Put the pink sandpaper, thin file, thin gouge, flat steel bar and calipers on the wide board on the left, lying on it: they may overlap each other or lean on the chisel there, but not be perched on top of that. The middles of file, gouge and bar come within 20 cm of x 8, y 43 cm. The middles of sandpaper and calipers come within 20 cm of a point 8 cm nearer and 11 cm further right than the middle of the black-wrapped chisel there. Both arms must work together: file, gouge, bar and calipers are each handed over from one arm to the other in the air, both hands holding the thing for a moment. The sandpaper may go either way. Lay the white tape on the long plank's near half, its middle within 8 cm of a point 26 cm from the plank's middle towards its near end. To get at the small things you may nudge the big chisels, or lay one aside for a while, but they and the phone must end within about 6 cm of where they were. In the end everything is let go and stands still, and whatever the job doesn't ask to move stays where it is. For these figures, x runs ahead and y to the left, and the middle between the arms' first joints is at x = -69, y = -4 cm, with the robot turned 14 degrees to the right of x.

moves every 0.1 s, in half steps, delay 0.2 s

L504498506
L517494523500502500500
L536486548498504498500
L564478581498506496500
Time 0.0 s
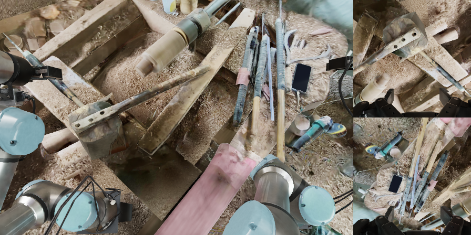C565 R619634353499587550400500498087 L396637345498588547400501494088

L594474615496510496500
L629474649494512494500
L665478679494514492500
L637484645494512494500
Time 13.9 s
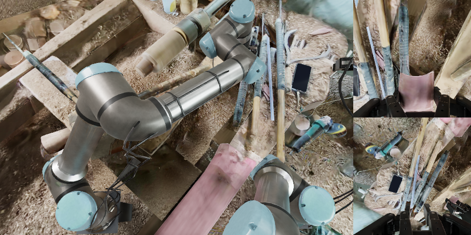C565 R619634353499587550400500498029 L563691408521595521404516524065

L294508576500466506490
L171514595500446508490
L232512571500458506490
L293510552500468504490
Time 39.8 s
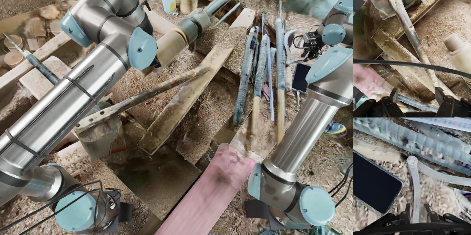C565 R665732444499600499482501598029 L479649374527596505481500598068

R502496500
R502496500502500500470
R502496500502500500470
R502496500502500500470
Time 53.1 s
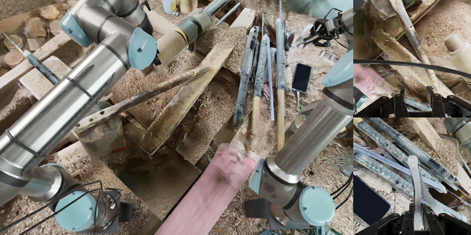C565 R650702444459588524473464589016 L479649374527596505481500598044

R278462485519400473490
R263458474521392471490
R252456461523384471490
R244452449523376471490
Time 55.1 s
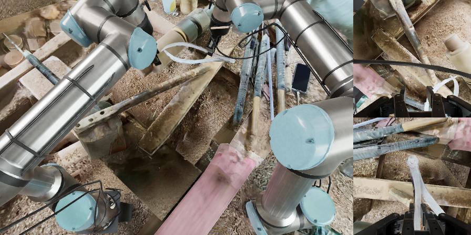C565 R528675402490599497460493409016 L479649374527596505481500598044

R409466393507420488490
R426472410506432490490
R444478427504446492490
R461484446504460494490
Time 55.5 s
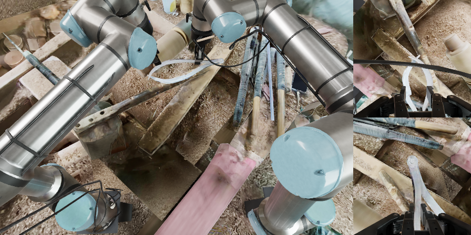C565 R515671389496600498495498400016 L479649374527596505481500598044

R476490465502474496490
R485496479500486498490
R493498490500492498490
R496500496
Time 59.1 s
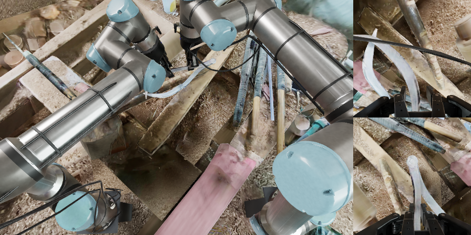C565 R508668380500600500519500402017 L489670376537593507481501598037

R498500496 L498500502502500502475
R498500496 L498500502502500502475
R498500496 L498500502502500500475
R498500496 L498498502
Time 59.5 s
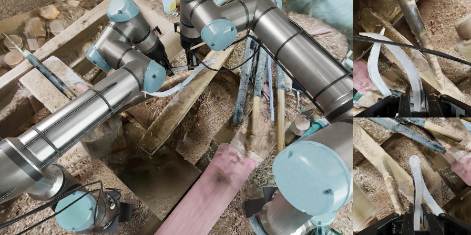C565 R508668380500600500519500402017 L489670376537593507481501598026

R498500496 L498498500
R498500496 L498498500
R498500496 L500498500
R498500496
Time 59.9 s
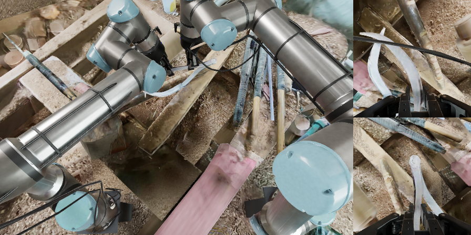C565 R508668380500600500519500402017 L489670376537593507481500598026

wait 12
R498500498500500500514
R498500498500500500509
R498500498500500500509
R498500498500500500509
hold
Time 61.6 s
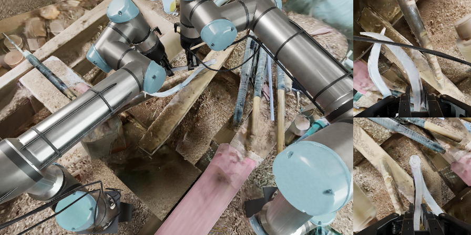C565 R508668380500600500519500402017 L489670376537593507481500598026

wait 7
R502490500
R502478500
R502466500
R500462500
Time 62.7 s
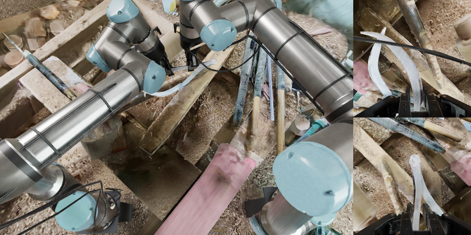C565 R507668379500600500519500402026 L489670376537593507481500598025

R500458500
R500456500
R500458500
R500468500
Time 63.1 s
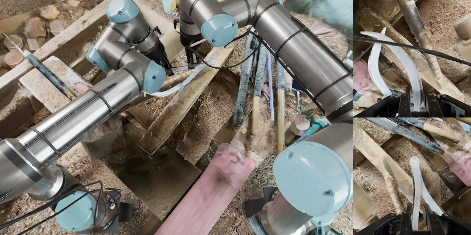C565 R508664379500600500519500402026 L489670376537593507481500598025

R500480500
R500488500
R500494500
hold
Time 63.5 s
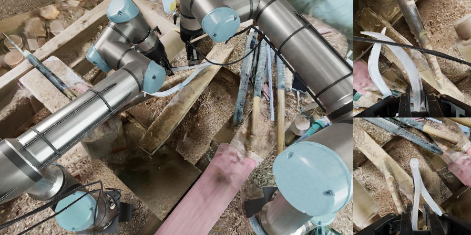C565 R508660379500600500519500402026 L489670376537593507481500598025

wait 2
L488504509498494502490
L452518536498480502490
L396536571496458504490
L324558611494430508490
L247582639490402507490
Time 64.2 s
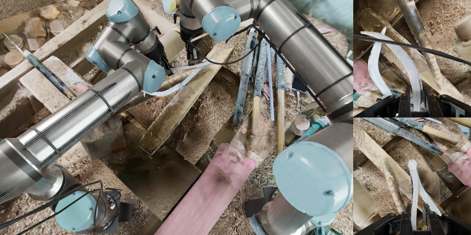C565 R508659379500600500519500402026 L488671377537593508478500598025

L280570615492416508490
L222584616490398507490
L286564581494424506490
L218582580492402506490
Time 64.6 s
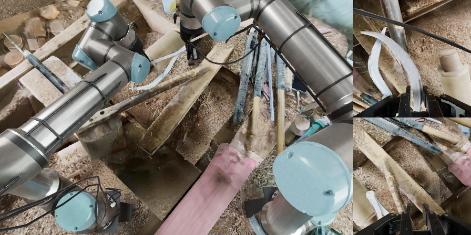C565 R508659379500600500519500402026 L464678391530594516448502585025

L279564557494424504490
L201582549494400506490
L266564532494422504490
L189582516494398504490
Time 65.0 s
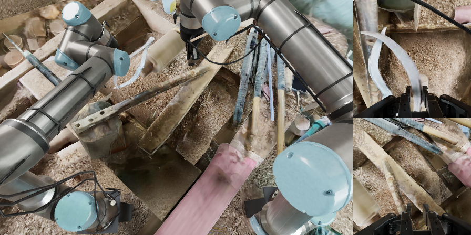C565 R508659379500600500519500402026 L438686400522595521424503564025

L257564506496420504490
L189580480496398504490
L261562478496422502490
L204576449496402504490
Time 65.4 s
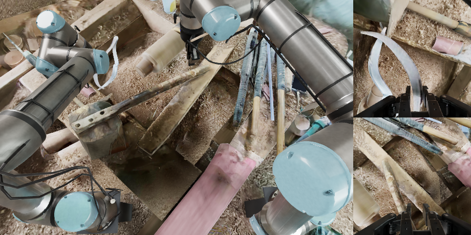C565 R508659379500600500519500402026 L402695405510596526404503528025

L274558453498426502490
L229570424498410504490
L297552436498432502490
L266562410498420502490
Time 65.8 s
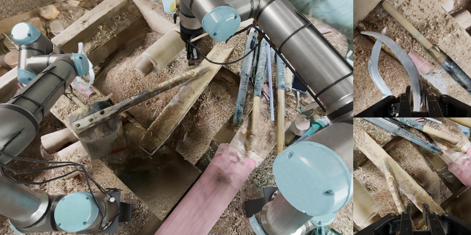C565 R508659379500600500519500402026 L370703401500597526400502492025

L265562392498416502490
L312550410498432502490
L326546407500436502490
L370536423500452502490
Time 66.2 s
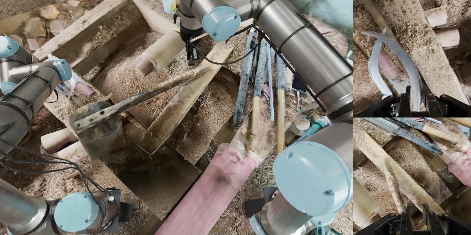C565 R508659379500600500519500402026 L343710391491597524408501460025

L411526445500466502490
L444516463500480502490
L469510480500488502490
L485506489
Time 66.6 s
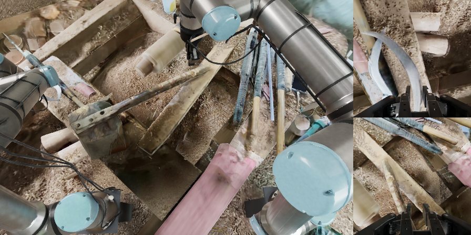C565 R508659379500600500519500402026 L327714382486597521418501442025

L492504494
L496502496
hold
hold
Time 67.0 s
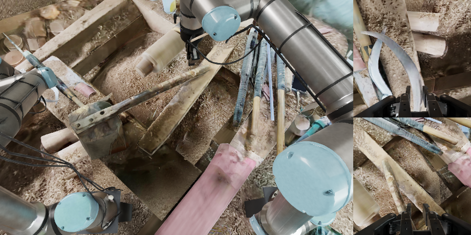C565 R508659379500600500519500402026 L324715380484597520421500438025

hold
L498530502
L496592504
L498652502
L500666498
L500634496
L502590494
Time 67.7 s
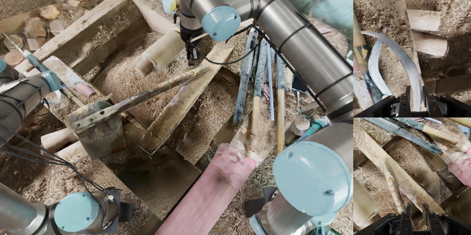C565 R508659379500600500519500402026 L323724380484597520422500438025

L500550496
L500526498
L500512498
L500508498
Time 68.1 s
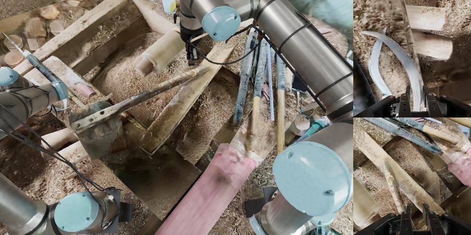C565 R508659379500600500519500402026 L323737380484597520422500438025

L500506498
L500506498
L500504498
L500504498
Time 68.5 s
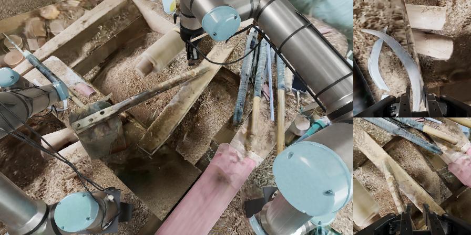C565 R508659379500600500519500402026 L323738380484596521422500438025

L500504498
L500504498
L500504498
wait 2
L502502498498500500514
L502502498498502500511
L502502498498502500511
L502500498500502500511
L502500500500500500505
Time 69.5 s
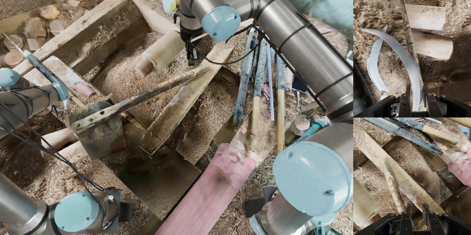C565 R508659379500600500519500402026 L323738380484597520422500438027

L500498502
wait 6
L502486500
L502474500
L502464500
L500460500
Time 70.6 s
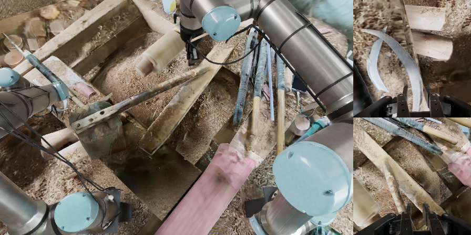C565 R508659379500600500519500402026 L323738380484597520422500438035

L500456500
L500454500
L500452500
L500450500
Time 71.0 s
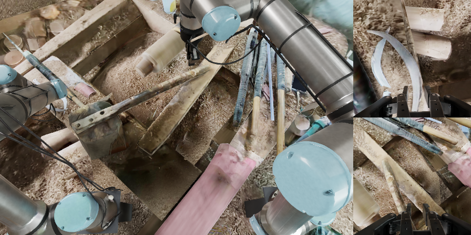C565 R508659379500600500519500402026 L323734380484597520422500438035

L500448500
L500458500
L500458500
L500458500
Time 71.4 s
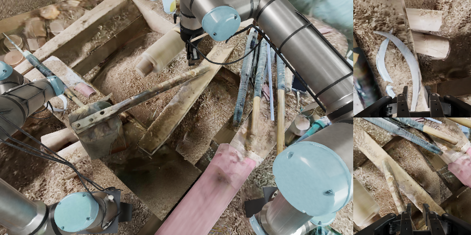C565 R508659379500600500519500402026 L323729380484597520422500438035

L500462500
L500470500
L500480500
L500488500
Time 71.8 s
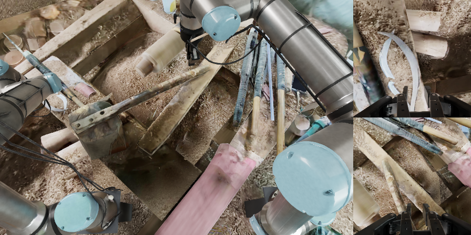C565 R508659379500600500519500402026 L323724380484597520422500438035

L500492500
L500496500
hold
hold
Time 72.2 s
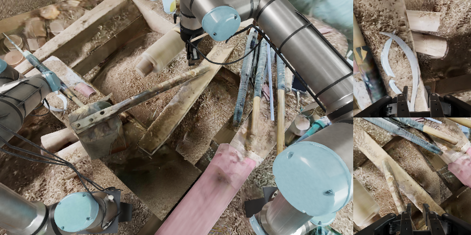C565 R508659379500600500519500402026 L323722380484597520422500438035

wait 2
R506504508500504500500
R521518527500514500500
R547538558500532502500
R579566592502552502500
R616592624502572504500
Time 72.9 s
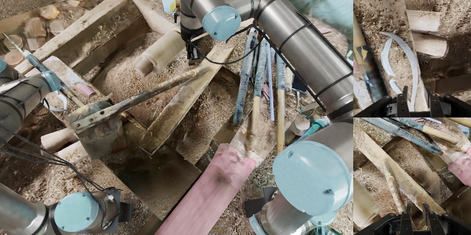C565 R508660380500600500517500401026 L323721380484597520422500438035

R655616650502592504500
R632596621502576504500
R662610630502588504500
R691624634502598504500
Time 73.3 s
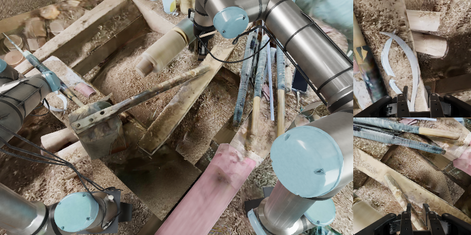C565 R521669394499600501491501400026 L323721380484597520422500438035

R661602606502580504500
R695620610502594504500
R725632606504606504500
R686608582502586504500
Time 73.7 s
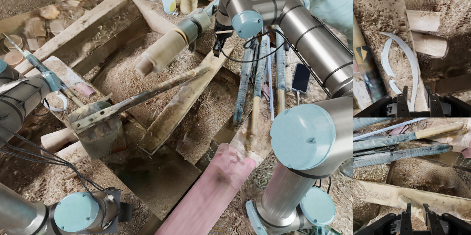C565 R540682409498600503455502411026 L323722380484597520422500438035

R716622577502598504500
R735628566504604504500
R690604548502584504500
R706610538504590504500
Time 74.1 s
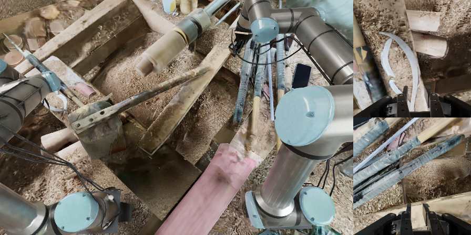C565 R565696420498600505424501435026 L323722380484597520422500438035

R711612527504592506500
R718612515504594506500
R710608507504590506500
R680592497502578504500
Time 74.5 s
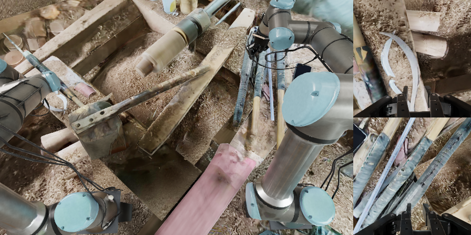C565 R590709426498600507405501468026 L323722380484597520422500438035

R637570493502558504500
R588546492500538502500
R550528495500522502500
R526516497500512500500
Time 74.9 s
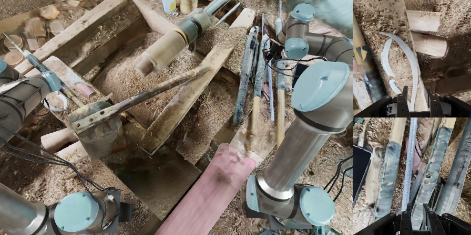C565 R612720426499600508400499500026 L323722380484597520422500438035

R512508499
R506506498
R502504498
hold
